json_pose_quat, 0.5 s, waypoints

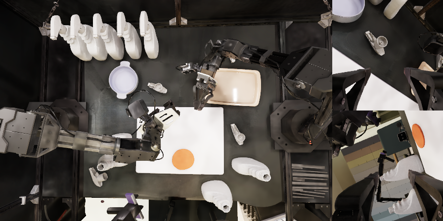R 62 -79 138, -92 37 -12, -1 -33 -95, 47. L 67 44 125, 67 -6 -74, 45 -76 47, 57. Camera 2 -16 856, 7 7 -100, 1 -100 -7
{"right": {"position": [0.062, -0.079, 0.138], "rotation": [0.486, -0.677, -0.318, 0.453], "gripper": 0.047}, "left": {"position": [0.067, 0.044, 0.125], "rotation": [0.151, 0.878, 0.316, 0.328], "gripper": 0.057}}

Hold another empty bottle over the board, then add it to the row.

{"right": {"position": [0.107, -0.044, 0.103], "rotation": [0.596, -0.605, -0.479, 0.221], "gripper": 0.048}, "left": {"position": [-0.079, -0.011, 0.138], "rotation": [0.219, 0.819, 0.519, 0.109], "gripper": 0.058}}
